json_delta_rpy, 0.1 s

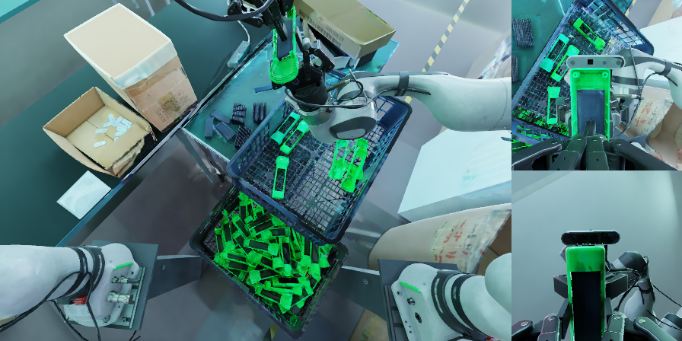R 440 -34 469, 1 47 88, -1 88 -47, 40. L 439 -25 487, 0 -48 -88, -1 -88 48, 0. Camera 74 -10 731, 37 6 -93, 6 -100 -4

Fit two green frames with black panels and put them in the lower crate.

{"right": {"position": {"x": -0.2, "y": -0.1, "z": 0.3}, "grip": 0.00}, "left": {"position": {"x": -0.3, "y": -1.5, "z": -3.2}}}
